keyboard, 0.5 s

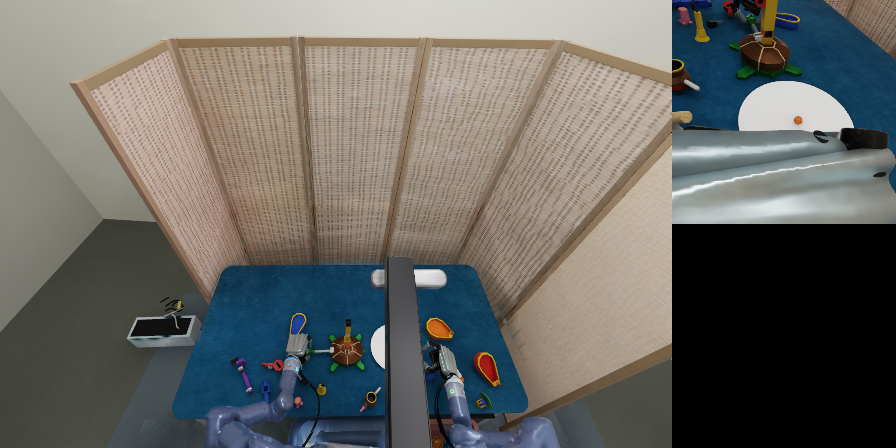R 350 1182 425, -80 49 33, 28 -18 94, 36, tips -34 80 132, -32 138 133, -28 83 92, -42 84 79, -72 97 93. L -114 1268 474, 49 87 -1, 4 -2 100, 24, tips 17 82 124, 14 129 125, 15 85 84, 29 85 71, 58 99 87. Camera 1302, 0 72 70, 100 0 0

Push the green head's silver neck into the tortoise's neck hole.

R> x1 L> d11 f1 w1 x24
